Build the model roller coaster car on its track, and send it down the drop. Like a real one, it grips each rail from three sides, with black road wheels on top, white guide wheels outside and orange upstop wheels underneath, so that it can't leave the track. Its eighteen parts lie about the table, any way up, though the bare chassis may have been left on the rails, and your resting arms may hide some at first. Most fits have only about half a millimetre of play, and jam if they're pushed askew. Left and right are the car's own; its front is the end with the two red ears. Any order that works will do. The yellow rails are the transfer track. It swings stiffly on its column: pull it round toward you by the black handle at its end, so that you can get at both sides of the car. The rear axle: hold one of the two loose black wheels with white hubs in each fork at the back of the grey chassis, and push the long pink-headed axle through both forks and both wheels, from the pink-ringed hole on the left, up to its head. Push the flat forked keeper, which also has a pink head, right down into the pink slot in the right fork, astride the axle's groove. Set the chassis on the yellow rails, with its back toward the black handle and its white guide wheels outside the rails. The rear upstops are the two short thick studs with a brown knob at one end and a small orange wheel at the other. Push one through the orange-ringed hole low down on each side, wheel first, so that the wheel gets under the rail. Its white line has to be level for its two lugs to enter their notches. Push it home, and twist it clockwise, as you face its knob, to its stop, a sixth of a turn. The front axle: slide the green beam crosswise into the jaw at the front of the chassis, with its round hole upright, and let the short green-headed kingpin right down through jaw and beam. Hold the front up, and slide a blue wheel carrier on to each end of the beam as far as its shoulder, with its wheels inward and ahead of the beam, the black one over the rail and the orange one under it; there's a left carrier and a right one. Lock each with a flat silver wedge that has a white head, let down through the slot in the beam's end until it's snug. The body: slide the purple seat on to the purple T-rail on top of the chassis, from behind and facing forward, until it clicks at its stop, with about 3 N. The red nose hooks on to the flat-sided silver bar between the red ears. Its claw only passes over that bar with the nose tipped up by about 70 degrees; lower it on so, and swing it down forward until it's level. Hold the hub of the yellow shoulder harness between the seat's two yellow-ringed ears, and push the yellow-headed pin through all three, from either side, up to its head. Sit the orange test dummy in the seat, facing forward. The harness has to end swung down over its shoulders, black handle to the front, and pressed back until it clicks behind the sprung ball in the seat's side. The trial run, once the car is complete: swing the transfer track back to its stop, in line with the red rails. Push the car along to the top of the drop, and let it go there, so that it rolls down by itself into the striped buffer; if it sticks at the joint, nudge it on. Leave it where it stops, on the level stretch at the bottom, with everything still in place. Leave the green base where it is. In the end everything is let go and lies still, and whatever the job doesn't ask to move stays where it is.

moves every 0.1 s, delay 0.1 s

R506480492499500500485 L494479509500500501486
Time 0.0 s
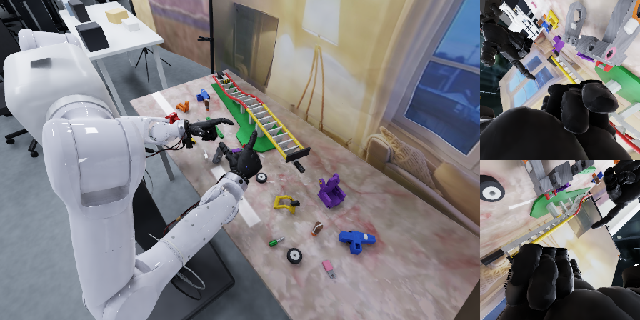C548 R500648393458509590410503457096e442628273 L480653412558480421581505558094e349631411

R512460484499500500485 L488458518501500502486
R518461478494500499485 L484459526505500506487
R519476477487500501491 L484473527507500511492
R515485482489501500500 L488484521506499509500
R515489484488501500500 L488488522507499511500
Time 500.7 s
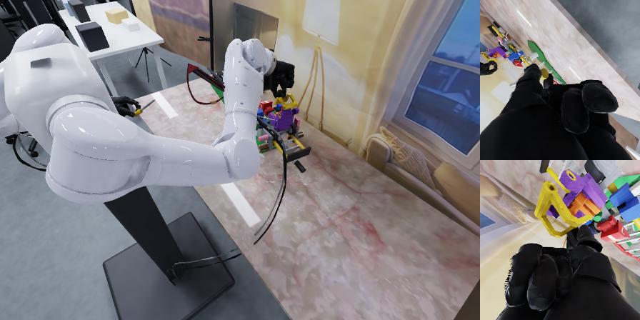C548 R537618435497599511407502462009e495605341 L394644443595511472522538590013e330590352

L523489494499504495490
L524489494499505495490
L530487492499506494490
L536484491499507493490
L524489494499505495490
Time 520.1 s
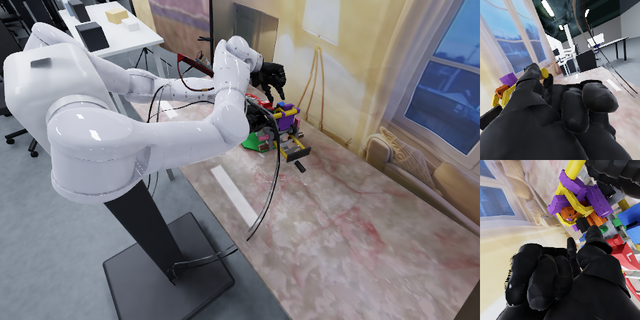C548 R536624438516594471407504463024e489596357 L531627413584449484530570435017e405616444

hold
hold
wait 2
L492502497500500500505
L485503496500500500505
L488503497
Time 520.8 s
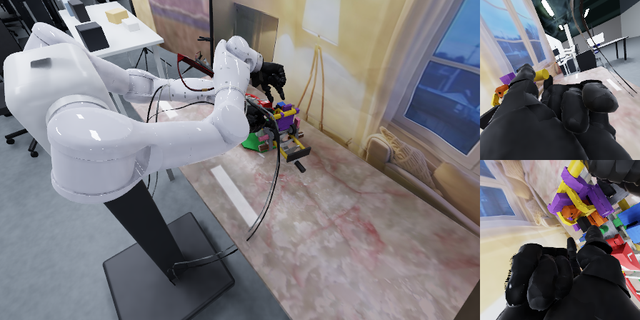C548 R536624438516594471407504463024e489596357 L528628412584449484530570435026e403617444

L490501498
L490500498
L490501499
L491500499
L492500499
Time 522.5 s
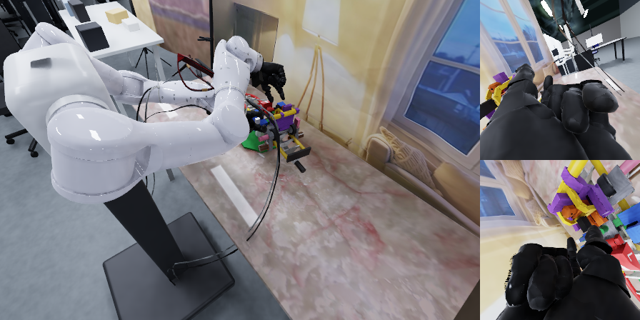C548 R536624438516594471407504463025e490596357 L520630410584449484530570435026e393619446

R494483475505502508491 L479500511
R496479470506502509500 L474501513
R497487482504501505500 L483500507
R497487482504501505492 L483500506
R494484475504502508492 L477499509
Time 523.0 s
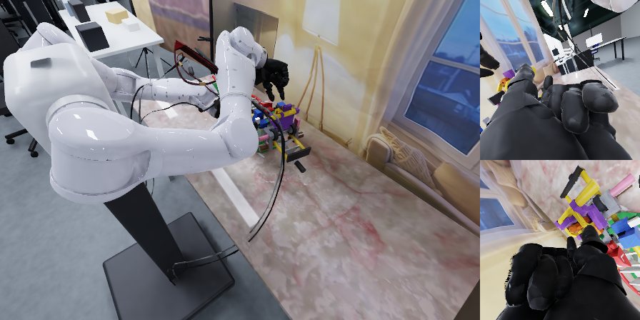C548 R533617428504597477406496465015e496597348 L511630415584449484530570435026e385617449

R496479470506503509500 L473501513
R500484481504502504500 L483501507
R510480480503503501500 L480500508
R501485483506503510500 L472499511
R504485484506503509500 L474501513
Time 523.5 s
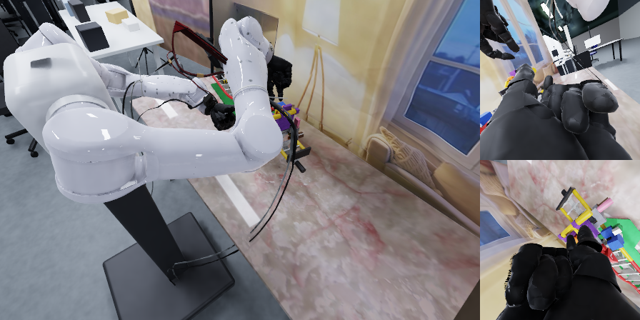C548 R531610418488598485407483468009e507587336 L500629420584448484530569435026e375614452

R507486489506503509500 L474501512
R506489492507503511500e508487484 L470500513
R508491493506504509500e509484484 L474501512
R513490493506505509491 L488501505
R512491497508504514491 L497500500
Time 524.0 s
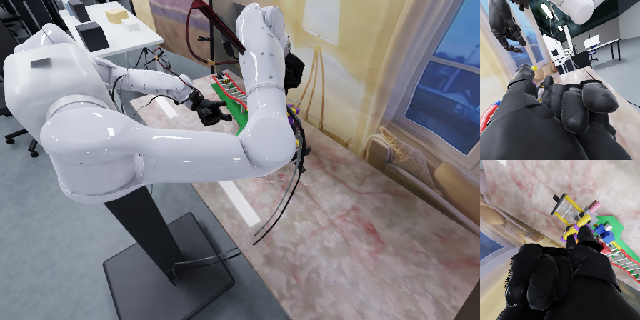C548 R533604413469595498410470470005e511581328 L487630427584449484530570435026e363608454

R516490497509505516500
R516492497509505516500e504490489
R515492497509505516500e505488488
R518491494508506514500
R516491496508505515500
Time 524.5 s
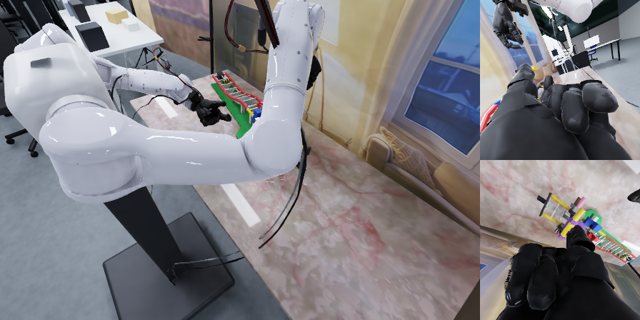C548 R539600413444581515419450469000e513579324 L487630427584449484530570435026e363608455

R515492497509505516500
R514494498509506516500
R513495497509506516500e502497493
R511499496511507514500e502502485
R514504492510510511500
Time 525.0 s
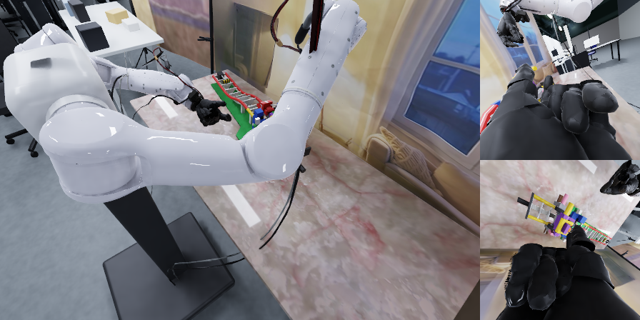C548 R544595412425558533434434465000e513580321 L487630426584449484530570435026e363608455

R509511491510511510500
R505514491511512509500
R502519489511513506500
R501523489511514504500
R498526488510514504500
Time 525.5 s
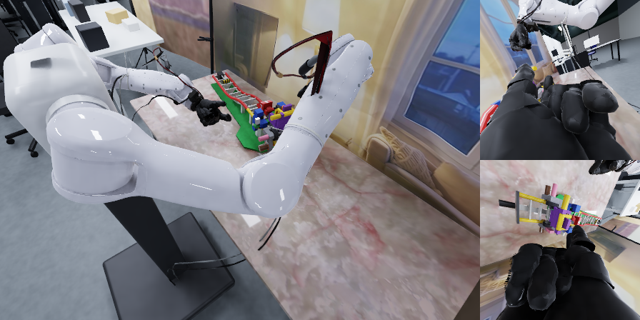C548 R549600408429537559435433464000e511590309 L487630426584449484530570435026e363608455

R497527488510515504500
R498526488510515503500
R497526488510514503500
R497526488510514504500
R497527488510514504500
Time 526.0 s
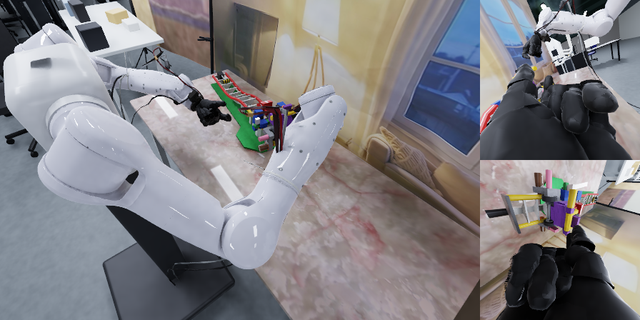C548 R549611404447519582430436469000e500608295 L487630426584449484530570435026e363608455

R497528492510515504500
R497529496510515505500
R497532507510513504500
R498532514509511504500
R498526514506508503500
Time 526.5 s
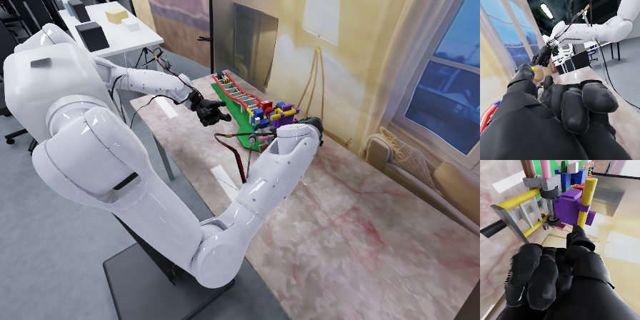C548 R549624403469500595426438476000e484623293 L487630426584449484530570435026e363608455

R500520513503505502500
R501515514502503501500
R500513514501502501500
R500510512501502501500
R500508510
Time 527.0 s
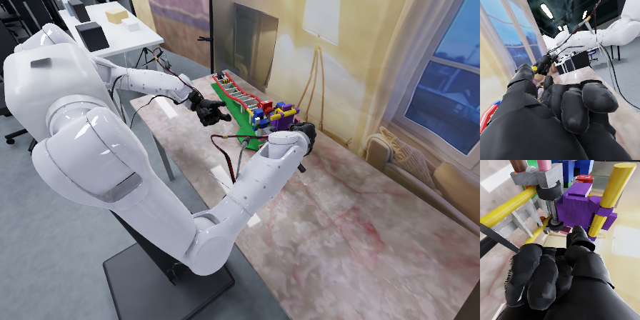C548 R550632410478493597426437478000e478629300 L487630426584449484530570435026e363608455

R499507508501501500500
R500506506
R499507506500501500500
R500506506
R499505507501501500500
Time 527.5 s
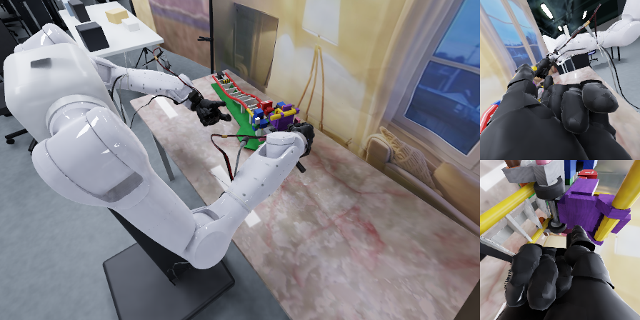C548 R550635414480492598425437479000e477630303 L487630426584449484530570435026e363608455

R500504504
R498503502
R499502500
R499502500
R499502500
R499502500
R499501500
hold
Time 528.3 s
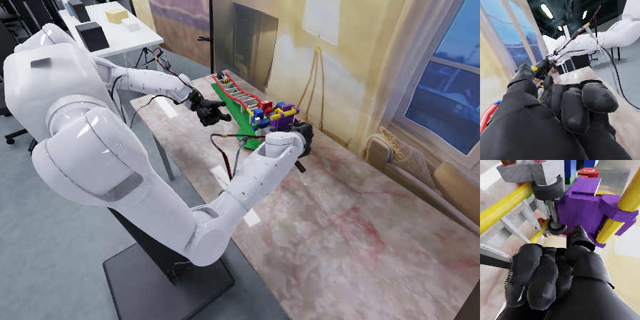C548 R550636415481491598425437479000e476630305 L487630426584449484530570435027e363608455

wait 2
R496500507
R493500514
R492499516
R495499512
R497499509
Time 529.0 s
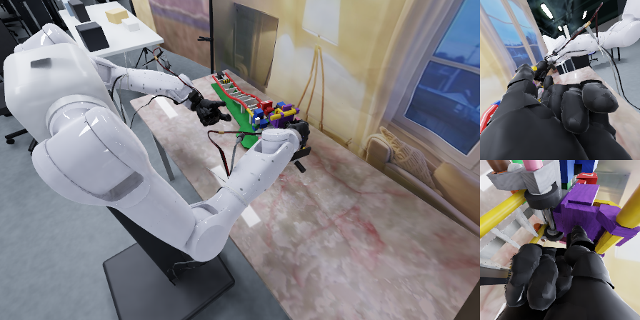C548 R548636419481491598425437479000e476631308 L487630426584449484530570435027e363608455

R497499509
R496499512
R494499514
R493499516
R493499517
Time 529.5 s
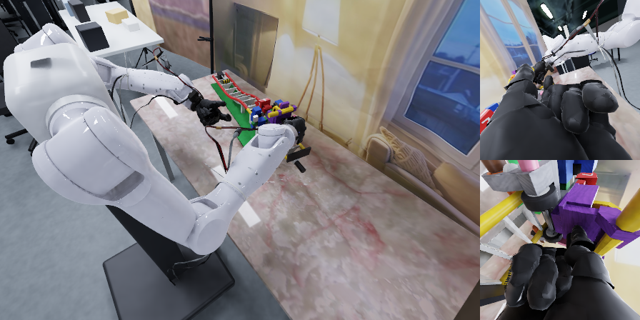C548 R545636425481491598425437479000e475631312 L487630426584449484530570435027e363608455

R491499520
R490499522
R489499524
R489499524
R489499524
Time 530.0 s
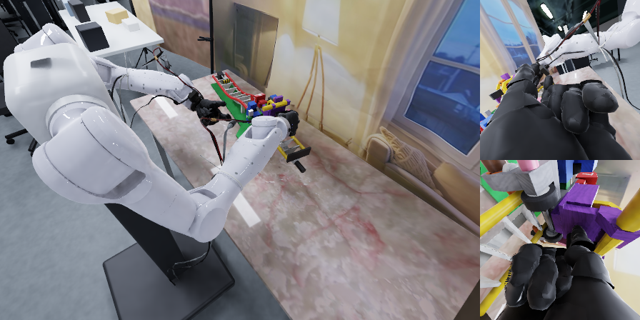C548 R541636435481491598425437480000e474631319 L487630426584449484530570435027e363608455

R489499524
R489499523
R489499523
R489500524
R490500523
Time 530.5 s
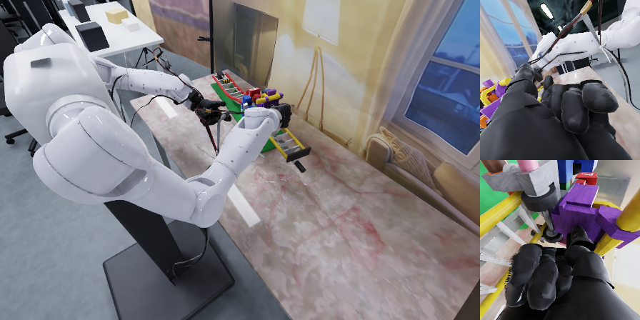C548 R536636446481491598425437480000e473630328 L487630426584449484530570435027e363608455

R493499515
R495498512
R496498511
R495498512
R497499508
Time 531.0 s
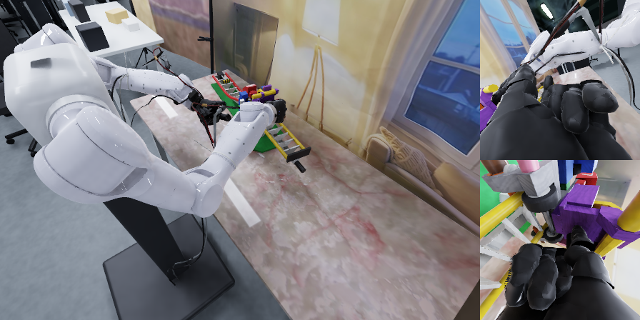C548 R532636454481491598425437480000e471629334 L487630426584449484530570435027e363608455

R498499507
R498499507
R497498508
R497498508
R497498507
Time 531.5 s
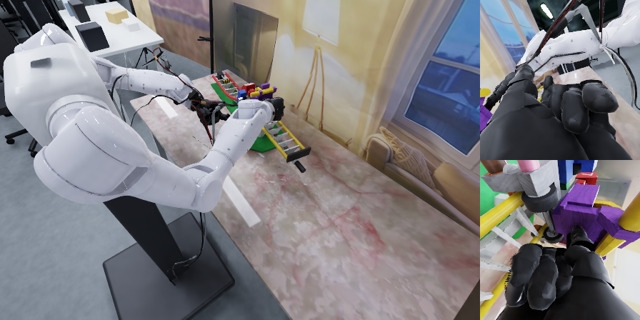C548 R531636457481491598425437480000e471628336 L487630426584449484530570435027e363608455

R498498504
R499499502
hold
hold
hold
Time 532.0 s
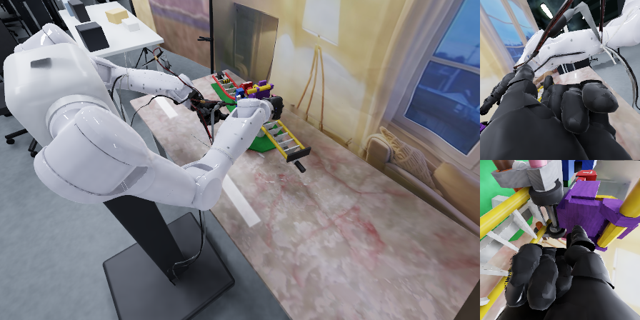C548 R530636458481491598425437479000e471628337 L487630426584449484530570435027e363608455

hold
hold
hold
hold
hold
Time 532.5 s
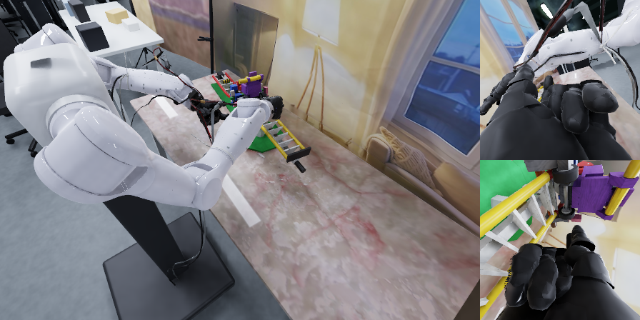C548 R530636458481491598425437479000e471628337 L487630426584449484530570435027e363608455

hold
hold
hold
hold
hold
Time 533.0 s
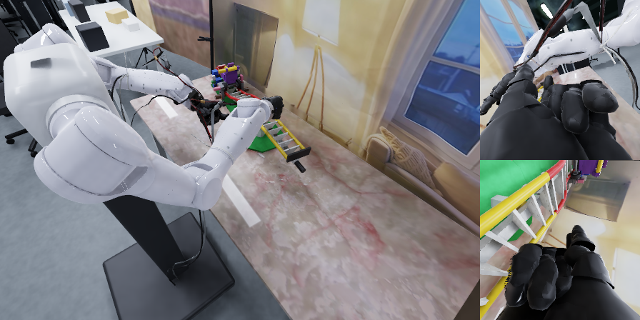C548 R530636458481491598425437479000e471628337 L487630426584449484530570435027e363608455

hold
hold
R504499492500499500514
R508499483500499500506
R506489475500501500509
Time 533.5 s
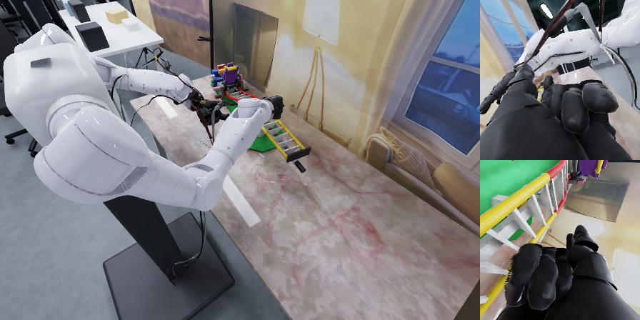C548 R531635457479491597425438478004e471628336 L487630426584449484530570435027e363608455

R499480472500501501508
R492470473501500501519
R491468473500500500517
R494479485500500500508
R499492495
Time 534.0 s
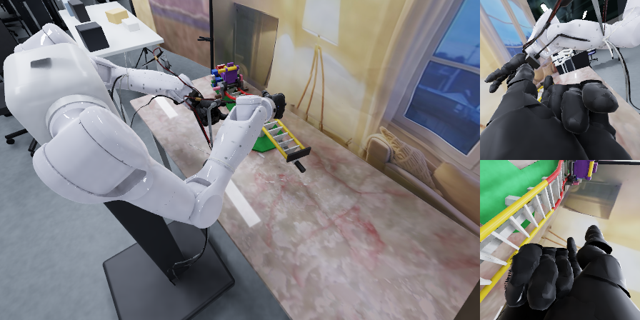C548 R529624445480491598425437479024e472631327 L487630426584449484530570435027e363608455

R500501498
hold
hold
hold
hold
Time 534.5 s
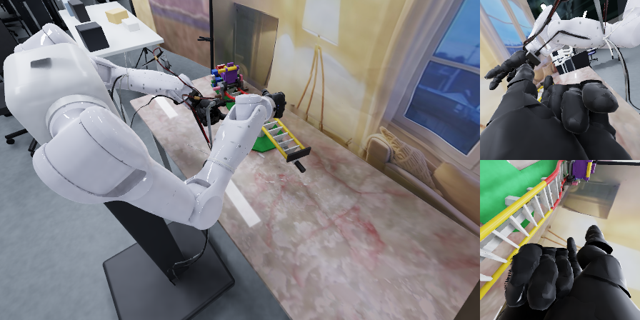C548 R529623444480491598425437479025e472631326 L487630426584449484530570435027e363608455

hold
hold
hold
hold
hold
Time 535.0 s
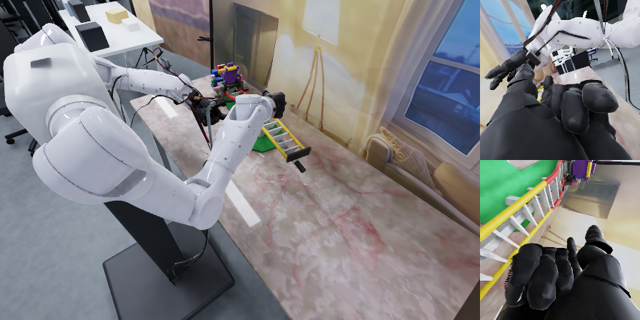C548 R529623444480491598425437479025e472631326 L487630426584449484530570435027e363608455

hold
hold
hold
hold
hold
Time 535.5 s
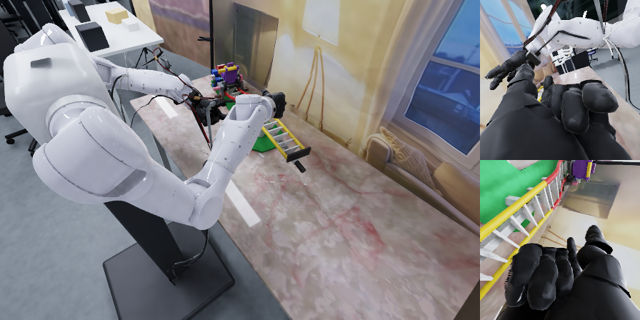C548 R529623444480491598425437479025e472631326 L487630426584449484530570435027e363608455

done
